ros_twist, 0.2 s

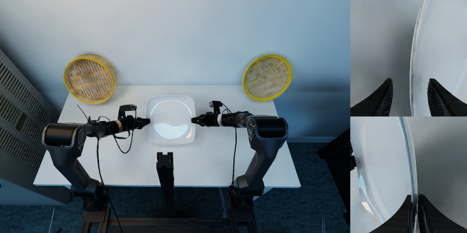R 331 -123 99, 34 79 -51, 43 -61 -66, 6. L 329 116 102, 50 -71 -51, -40 -70 59, 37. Camera -194 -36 920, 55 1 -83, -1 -100 -1

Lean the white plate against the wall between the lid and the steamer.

right_twist: {linear: {x: 0.000, y: 0.000, z: 0.000}, angular: {x: 0.00, y: 0.00, z: 0.00}}
right_gripper: {position: 0.000}
left_twist: {linear: {x: 0.013, y: -0.019, z: -0.015}, angular: {x: -0.01, y: -0.01, z: 0.01}}
left_gripper: {position: 0.036}
